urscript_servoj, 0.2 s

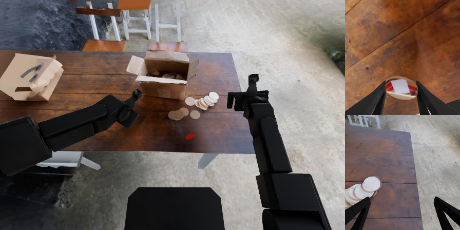R joints -6 8 0 -86 -1 0 36, 609 -275 124, 83 -10 -55, -3 -99 13, 99. L joints 34 -38 -71 90 44 21 -61, 521 203 71, 27 0 -96, -53 -83 -16, 45. Torso joints 17. Base. Camera 218 23 641, 49 -1 -87, 0 -100 1
servoj([-0.1096, 0.1456, -0.0075, -1.4960, -0.0130, -0.0071, 0.6279]) # right
rq_move(2) # right
servoj([0.5976, -0.6657, -1.2432, 1.5735, 0.7632, 0.3579, -1.0711]) # left
rq_move(141) # left
set_torso([0.017])
set_base([0.000, 0.000, 0.0000])

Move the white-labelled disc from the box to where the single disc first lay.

servoj([0.5959, -0.6619, -1.2443, 1.5643, 0.7632, 0.3556, -1.0645]) # left
rq_move(167) # left
